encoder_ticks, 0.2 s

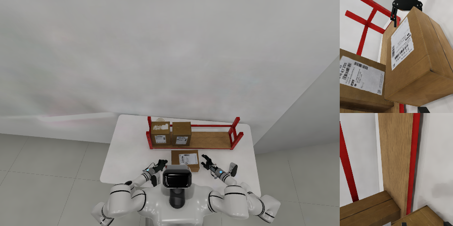R joints -5 86 -142 -71 15 -32 126, 323 -200 66, 71 56 -42, -50 -2 -87, 62. L joints 12 -106 132 81 -140 -17 -164, 310 67 66, 65 -62 -43, -55 0 -84, 0. Camera -113 19 1331, 55 2 -83, 1 -100 -1
1992,3025,434,1243,2217,1685,3484,62,2185,846,3545,2967,453,1853,186,0

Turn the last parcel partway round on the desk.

1986,3024,425,1245,2216,1680,3489,62,2181,839,3546,2955,453,1851,183,0
